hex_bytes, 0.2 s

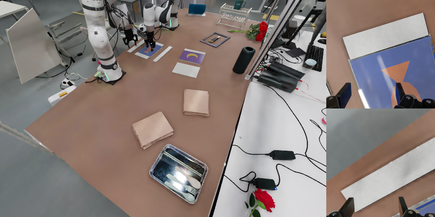R -314 726 1309, 7 100 0, 86 -6 50, 70. L -137 711 1237, -8 100 4, -64 -8 76, 69. Camera 767, -1 80 59, 100 1 0

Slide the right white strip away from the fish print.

74E86B80D7E67A6B6835F97670684A7AF83264F362
